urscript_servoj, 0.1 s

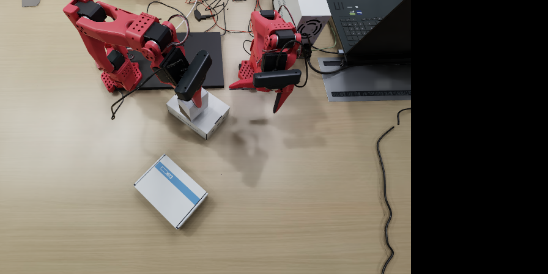R joints -61 -7 4 72 159, 115 12 110, 19 31 -93, 76 55 33, 38. L joints -2 -97 76 82 -93, 113 189 57, 47 3 -88, 4 100 6, 116. Camera 348 26 514, -34 2 -94, 4 100 1
servoj([-1.0632, -0.1262, 0.0611, 1.2585, 2.7800]) # right
rq_move(170) # right
servoj([-0.0358, -1.6896, 1.3335, 1.4376, -1.6175]) # left
rq_move(0) # left

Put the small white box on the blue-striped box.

servoj([-0.8528, -0.0242, -0.1072, 1.3250, 2.7828]) # right
rq_move(183) # right
